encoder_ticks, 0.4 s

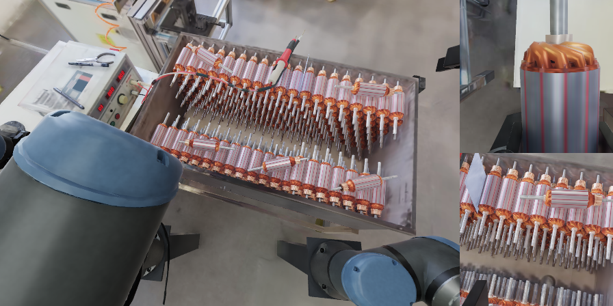R joints -73 -53 -112 -76 81 15, 373 -375 484, 51 -2 -86, -3 -100 1, 88. L joints -16 -69 -131 -66 91 -2, 216 584 226, 1 7 -100, 97 -25 -1, 48. Camera 82 -8 793, 34 7 -94, 8 -100 -4
1214,1448,773,1187,2967,2215,88,1869,1267,552,1302,3080,2022,48

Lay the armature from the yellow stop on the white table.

1214,1448,773,1187,2967,2215,88,1880,1079,451,1589,3080,2032,8
